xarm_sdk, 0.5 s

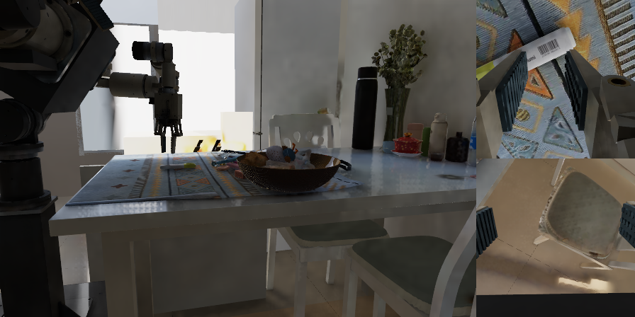R 212 -486 338, 56 -1 -83, 46 -83 32, 76. L 270 84 69, -4 0 -100, -91 42 4, 25. Camera 273 -960 214, 22 96 -17, 98 -22 0
right.set_servo_cartesian([212.3, -485.8, 338.3, 158.8, -27.7, 39.1])
right.set_gripper_position(850)
left.set_servo_cartesian([270.4, 84.4, 68.9, 177.8, -1.2, -114.8])
left.set_gripper_position(285)

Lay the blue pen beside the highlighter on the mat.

left.set_servo_cartesian([288.7, 77.3, 68.9, 179.0, -2.1, -105.7])
left.set_gripper_position(272)
